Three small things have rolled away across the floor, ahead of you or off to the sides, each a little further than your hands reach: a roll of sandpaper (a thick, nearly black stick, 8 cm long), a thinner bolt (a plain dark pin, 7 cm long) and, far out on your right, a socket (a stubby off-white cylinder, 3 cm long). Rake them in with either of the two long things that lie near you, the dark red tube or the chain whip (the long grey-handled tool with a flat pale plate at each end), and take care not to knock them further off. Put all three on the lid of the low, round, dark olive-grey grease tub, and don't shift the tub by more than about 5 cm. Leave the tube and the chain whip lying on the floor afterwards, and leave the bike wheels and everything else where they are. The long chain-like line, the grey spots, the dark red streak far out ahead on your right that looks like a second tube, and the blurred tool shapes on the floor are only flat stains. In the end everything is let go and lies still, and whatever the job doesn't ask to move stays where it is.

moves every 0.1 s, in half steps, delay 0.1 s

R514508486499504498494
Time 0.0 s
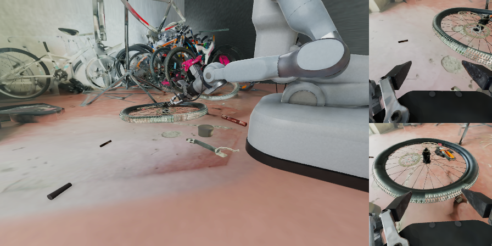C520 R552558593423560521525500597102e689487540 L482557475436559549561500579102e597500377

R531514474497506497495
R556526448492514490487
R572534440491522486489
R582540420486528484482
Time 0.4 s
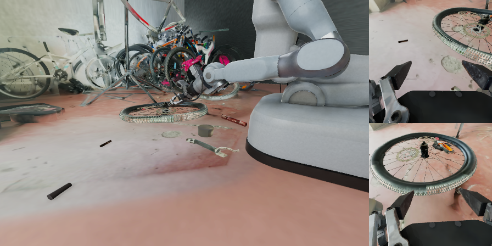C520 R562563586429565526535501594089e693486530 L482557475436559549561500579102e597500377

R588544418484532480488
R588544413481534477482e521480410
R586544414481538477487e513482417
R584546415483538476485
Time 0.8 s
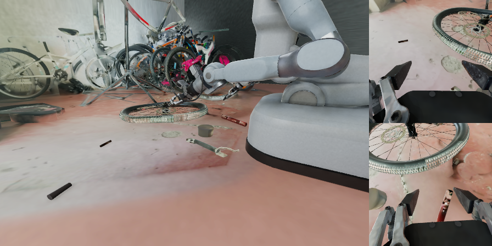C520 R580572571449579534559504581069e697483512 L482557475436559549561500579102e597500377

R584552413481536477491
R581556418482536479495e496490436
R583562422483534481500e497488455
R574570429486526484500
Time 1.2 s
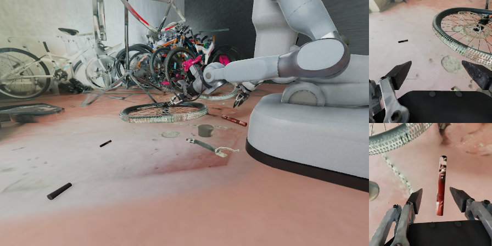C520 R597583555471589534578502563061e696481497 L482557475436559549561500579102e597500377

R571578437488522485500
R547572460492514490500e498506513
R526562478496506495500e507512549
R509534495
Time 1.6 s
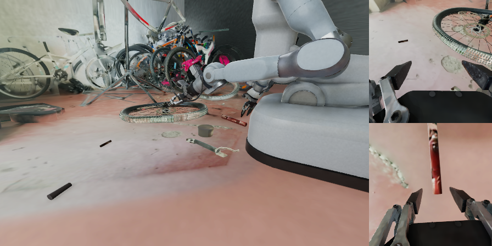C520 R607597547480593532585499553061e695481494 L482557475436559549561500579102e597500377

R502514495
hold
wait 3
R499518509
R495536517503498501500
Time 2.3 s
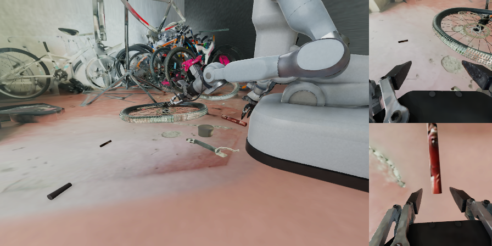C520 R607600546481593531584499554061e695483499 L482557475436559549561500579102e597500377

R490546520e492524554
R491548518503498501500e492524560
R493540515
R494532506
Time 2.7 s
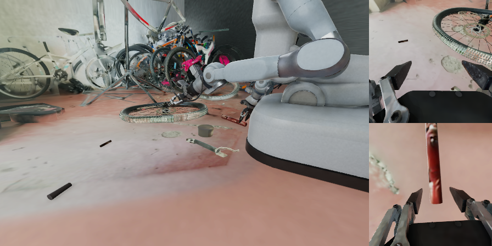C520 R605608550479592533584499555061e693487506 L482557475436559549561500579102e597500377

R495522504
R495516504e494508525
R498508501500500500460e500504523
R498502501502500499460
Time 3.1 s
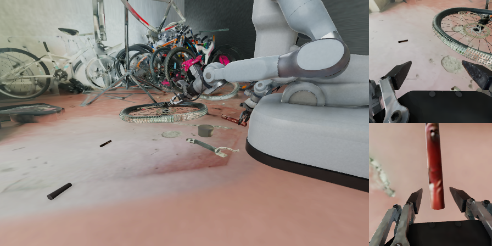C520 R605611552480592533584499555051e692489509 L482557475436559549561500579102e597500377

R497500497500500500460
R497500499500500500468
R499500498500500500471
R499500498500500500471
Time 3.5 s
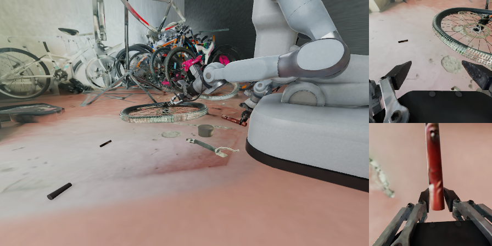C520 R605611551480592534584499554030e692489510 L482557475436559549561500579102e597500377

R500500500500500500471
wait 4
R502482512503500501490
R505464526503500503490
R513452572506500504490
R517450608508502504490
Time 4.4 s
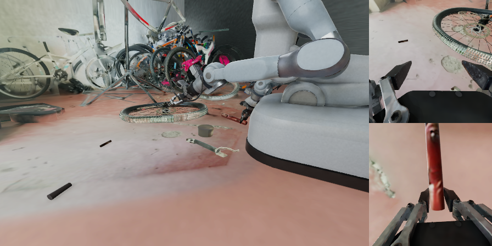C520 R606607556478592534584500555030e694486512 L482557475436559549561500579102e597500377

R523458636509504501490
R524466640509504501490
R526474646508506499490
R529478647507508495490
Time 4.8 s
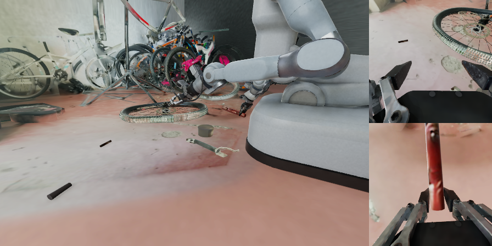C520 R611601582480590538585497552030e696484523 L482557475436559549561500579102e597500377

R528482649507508495490e490498578
R526484650505508496490e484496586
R528488649504508494490
R525490648504510492490
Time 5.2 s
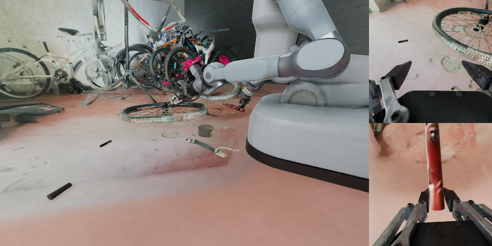C520 R617599609485590541588493547030e693483537 L482557475436559549561500579102e597500377

R525492648504510492490e464496591
R526492650504510494490e462486601
R530496649504508492490
R529502642499510492490
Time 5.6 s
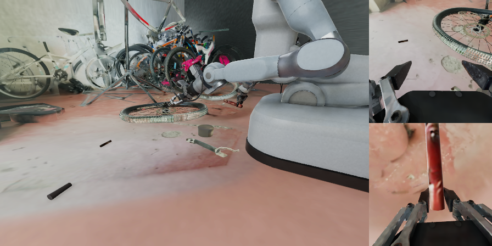C520 R622598637493590543590487542030e684483554 L482557475436559549561500579102e597500377

R526502646499510492490
R526500650502510493490e423488593
R526504644502508493490e412486593
R530510638500508494490
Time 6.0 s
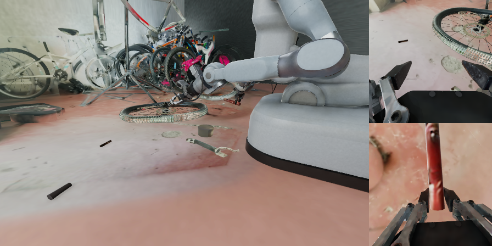C520 R626600665499591542591484537030e670483569 L482557475436559549561500579102e597500377

R521516607499506496490
R516516581501506496490
R508510542
R504500518
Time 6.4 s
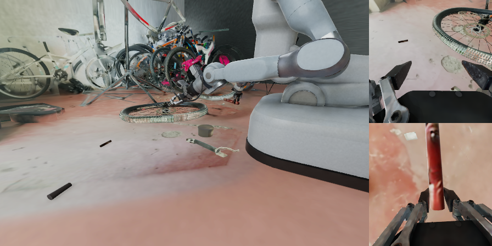C520 R628604680503591541592482535030e654484579 L482557475436559549561500579102e597500377

R503496508
R500496506
R499496504
R499496504
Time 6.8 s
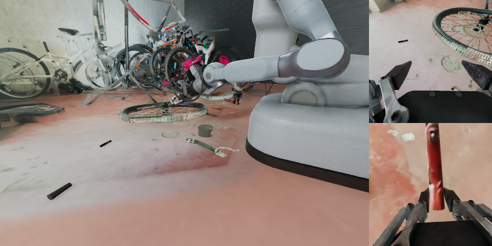C520 R629603680503591541592481535030e652484579 L482557475436559549561500579102e597500377

R499496504
R501496504
R501498504
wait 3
R492520501
R485538501501498502490
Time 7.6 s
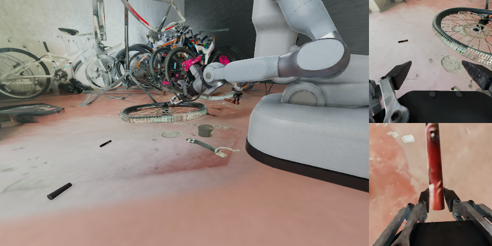C520 R629604682503591542592481535030e650485580 L482557475436559549561500579102e597500377

R480542497
R487532498499498498490
R487516500499492498490
R484506497500488500490
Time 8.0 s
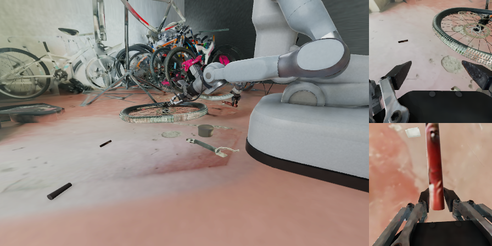C520 R624610681501591542591482538030e642487580 L482557475436559549561500579102e597500377

R490502495500488500490
R492500496500488500490
R483500495500482500490
R478500493500474500490
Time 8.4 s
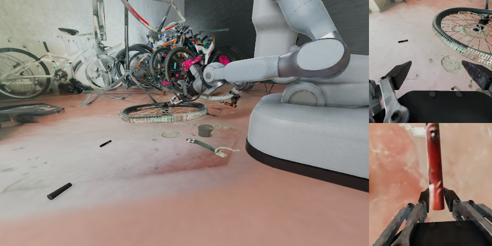C520 R622610681496591542586482547030e642486581 L482557475436559549561500579102e597500377

R470502487499466498490
R467502484499460498490
R465502479500456500490
R467500478500456500490
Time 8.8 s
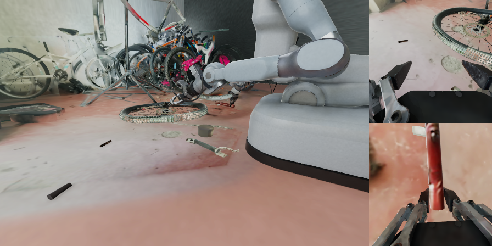C520 R615610678485591539570482569030e643485581 L482557475436559549561500579102e597500377

R472502474499456498490
R471502472499456498490
R472500470500458500490
R478500468500462500490
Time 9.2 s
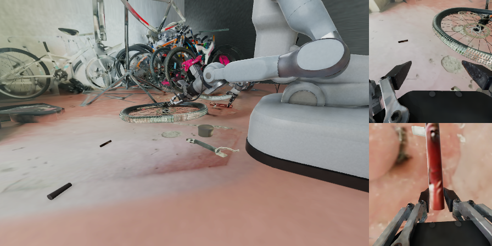C520 R608610672473591533545482587030e646483582 L482557475436559549561500579102e597500377

R479502454499468498490
R477504442499474498490
R472504427500480500490
R471504417500486500490
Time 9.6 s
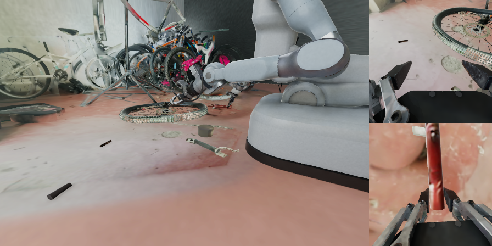C520 R604610663469591528528481594030e653480582 L482557475436559549561500579102e597500377

R472504410498488501490
R470502411496488501490
R476502421498488501490
R480500433498490501490
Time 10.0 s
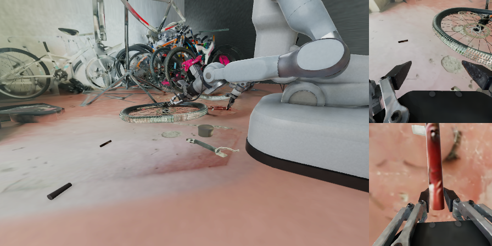C520 R600611648467591525521481596030e662476581 L482557475436559549561500579102e597500377

R488500447498494501490
R490500459498496501490
R494500470
R496498482
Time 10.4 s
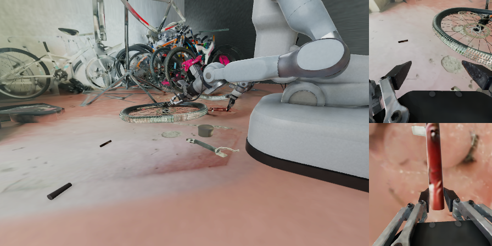C520 R598610639466591523517482597030e665475581 L482557475436559549561500579102e597500377

R499498496495510504490
R500496506489522506490
R503500514486534507490
R503502516482542509490
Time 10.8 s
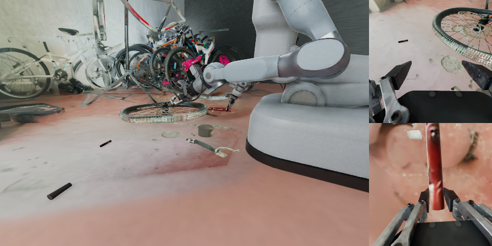C520 R598610640466591522531489594030e666475580 L482557475436559549561500579102e597500377

R504506511484536508490
R502506512487526507490
R503506508492514503490
R499502504
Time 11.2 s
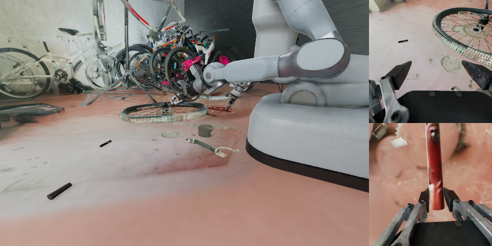C520 R598611642466592520549499587030e665478578 L482557475436559549561500579102e597500377

R498500501
hold
hold
R498500501500502500518
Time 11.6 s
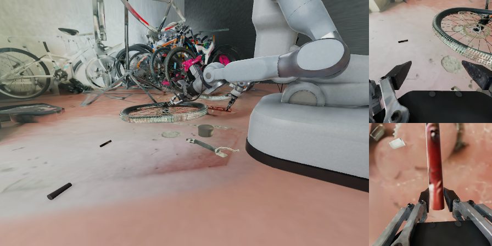C520 R598611642466592520549499587030e664478578 L482557475436559549561500579102e597500377

R498500501500502500518
R498500501500500500516
R501502497500500500506
R501502497
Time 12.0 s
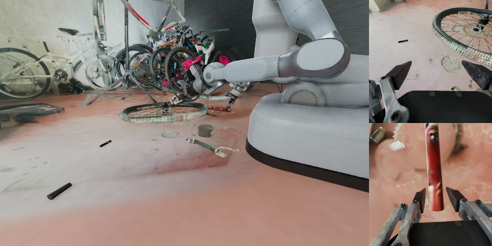C520 R598611642466592521550499587047e664478578 L482557475436559549561500579102e597500377

R503502497
hold
hold
R500478500
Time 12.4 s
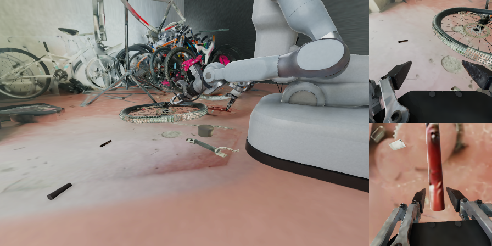C520 R598611642466592520550499587047e665477579 L482557475436559549561500579102e597500377

R500456500
R487446500500506500500
R476450494500512500500
R456462484498528501500
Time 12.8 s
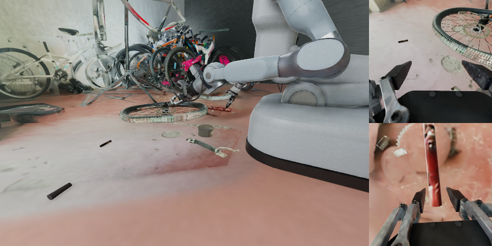C520 R597602642468592522555499584047e668474579 L482557475436559549561500579102e597500377

R447474483496542499500
R436482476494548502500
R438484482496552501500
R440486487498554501500e464548483
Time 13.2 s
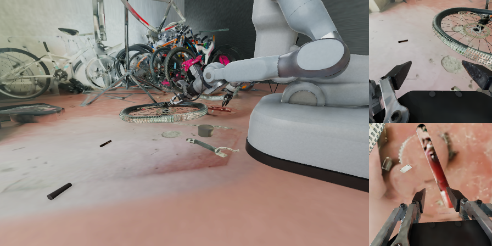C520 R588599639479593529580499560047e667480575 L482557475436559549561500579102e597500377

R439488490497554503500e454542489
R444492492498550501500
R445496488496552501500
R444498490496556501500
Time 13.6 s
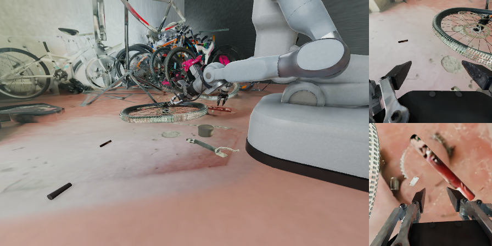C520 R578598636492594533597500524047e656491570 L482557475436559549561500579102e597500377

R445498494496556501500e410548481
R442506491496552499500e401538484
R441510495497550499500
R449522493498536501500
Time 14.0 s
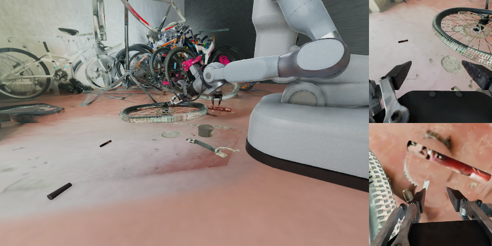C520 R567600633505595531599499486047e640500565 L482557475436559549561500579102e597500377

R465528502498522501500
R489520504499510498500
R497508503
R501502504
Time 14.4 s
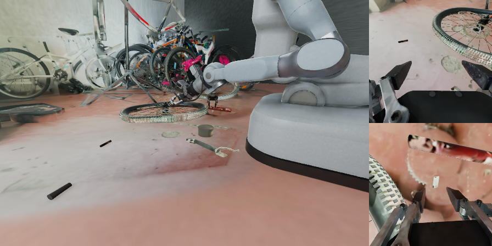C520 R562603633508595530597499476047e629502564 L482557475436559549561500579102e597500377

hold
hold
hold
R500506506492506503500
R503514509484514508500
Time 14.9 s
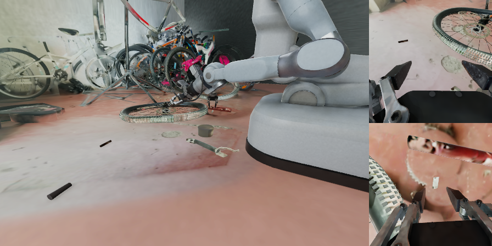C520 R562604633508596528597499476047e627502564 L482557475436559549561500579102e597500377

R505518515477522512500
R508520516474526511500
R508524516481518507500
R504528511489510504500
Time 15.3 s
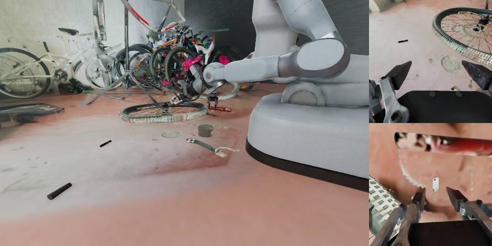C520 R563608637503599513593502462047e621500567 L482557475436559549561500579102e597500377

R505528502494506502500
R504520501
R502510499500500500460
R500504500500500500460
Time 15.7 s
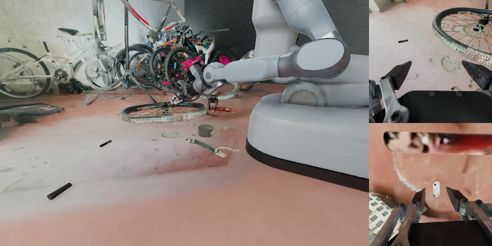C520 R564612637503599510592502460037e617498569 L482557475436559549561500579102e597500377

R500502500500500500463
R500500500500500500483
R500500500500500500486
R500500500500500500486
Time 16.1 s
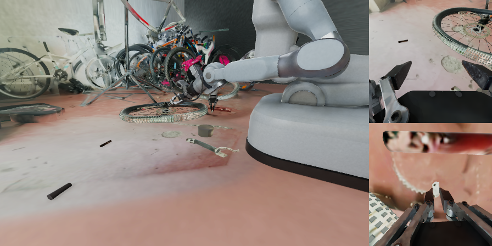C520 R563612637503599510592502460014e619499568 L482557475436559549561500579102e597500377

R500500500500500500486
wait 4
R504478488
R509456478
R507438442501488502490
R505428411501480502490
R496434381501468502490
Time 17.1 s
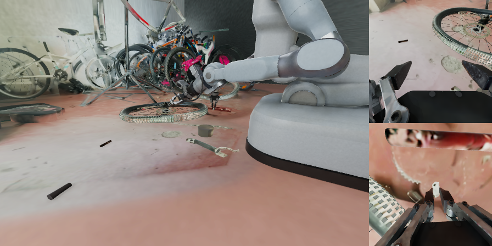C520 R566602626503599510594500466014e631502564 L482557475436559549561500579102e597500377

R488440371501462504490
R483452362501456502490
R479460359500452500490
R473466359501450502490
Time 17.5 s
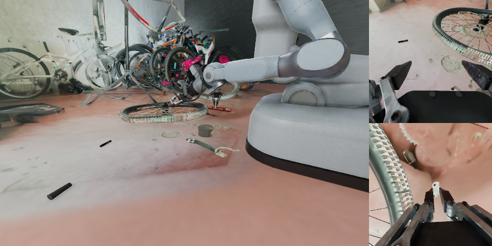C520 R563592599500599510600501494014e646504557 L482557475436559549561500579102e597500377

R471470360501448502490
R468474356500446500490e519488510
R462476357500446500490e502488523
R457480360500446500490
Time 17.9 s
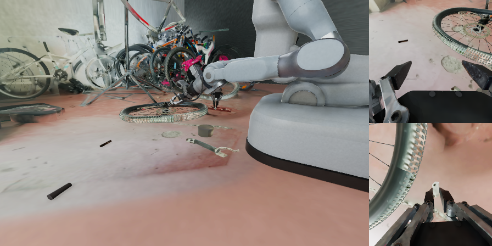C520 R557587571496599510595501530014e650504555 L482557475436559549561500579102e597500377

R452482360500448500490
R447486362498452501490
R442490361499454503490e436506512
R438496367501460502490e420506514
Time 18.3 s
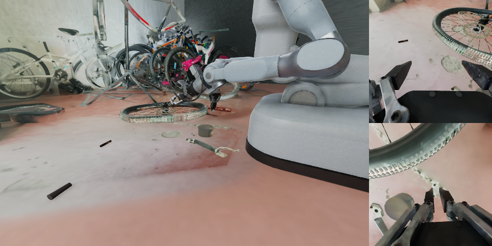C520 R547585544493599507579502561014e641507554 L482557475436559549561500579102e597500377

R435500370500462500490
R431510378500474500490
R433518388502486499490
R450530420e417504483
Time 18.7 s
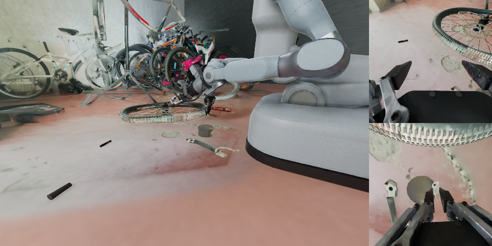C520 R533586518490599506566502575014e626509551 L482557475436559549561500579102e597500377

R464538447e432492507
R484526491
R497508497
hold
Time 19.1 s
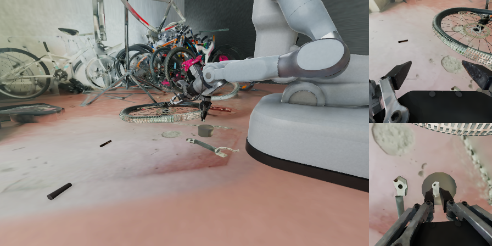C520 R529590512491599506566501575014e617509549 L482557475436559549561500579102e597500377

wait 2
R500518506
R501534510
R504538511e491490518
R505536509e488490521
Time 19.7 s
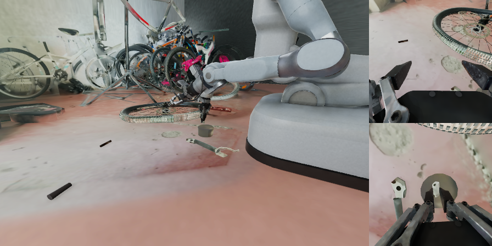C520 R529595512491599506566502575014e616509550 L482557475436559549561500579102e597500377

R501524508
R501518504
R500510500500500500514
R500504500500500500512
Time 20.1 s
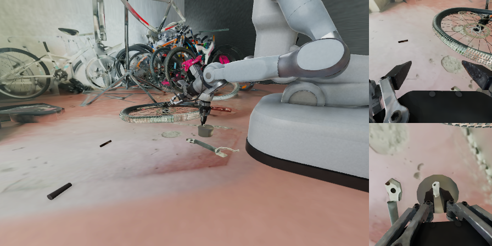C520 R529599514491599506566501575015e615508552 L482557475436559549561500579102e597500377

R499500498498500501510e490492514
Re490492514
R498500505
hold
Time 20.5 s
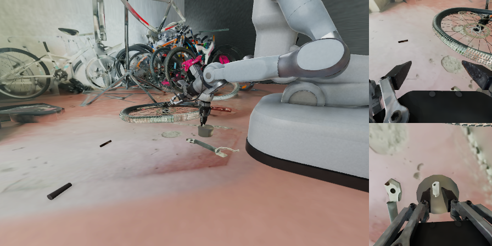C520 R529599514491599506566502575025e614507553 L482557475436559549561500579102e597500377

hold
hold
hold
hold
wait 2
